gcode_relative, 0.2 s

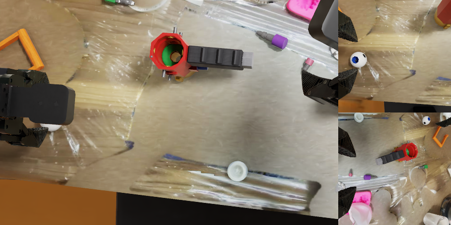R 283 -211 175, 24 52 -82, 91 -42 0, 55. L 218 203 84, 2 1 -100, -100 6 -1, 52. Camera 146 -210 901, 8 25 -96, 2 -97 -25

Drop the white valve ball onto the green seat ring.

T1 G91 G1 X0.0 Y0.0 Z0.0 A0.0 B0.0 C0.0 S54.9
T2 G91 G1 X-1.9 Y6.2 Z-6.0 A0.0 B0.0 C0.5 S52.3
